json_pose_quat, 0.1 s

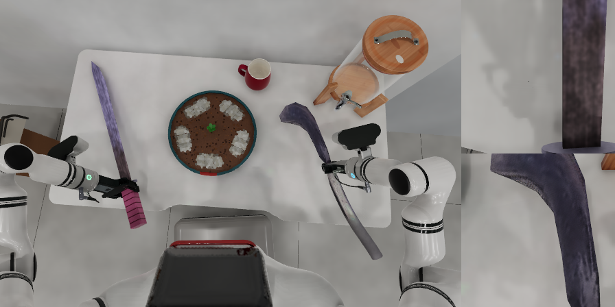R 294 -323 106, 20 5 -98, 24 -97 0, 24. L 204 290 85, -14 -38 -92, 42 -86 29, 41. Camera 174 -15 859, 20 0 -98, 2 -100 1
{"right": {"position": [0.294, -0.323, 0.106], "rotation": [0.015, -0.987, -0.120, -0.104], "gripper": 0.024}, "left": {"position": [0.204, 0.290, 0.085], "rotation": [0.173, 0.959, 0.197, -0.111], "gripper": 0.041}}

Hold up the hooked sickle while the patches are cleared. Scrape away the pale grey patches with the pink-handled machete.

{"right": {"position": [0.282, -0.353, 0.115], "rotation": [0.012, -0.986, -0.134, -0.102], "gripper": 0.000}, "left": {"position": [0.210, 0.282, 0.117], "rotation": [0.253, 0.937, 0.211, -0.119], "gripper": 0.000}}
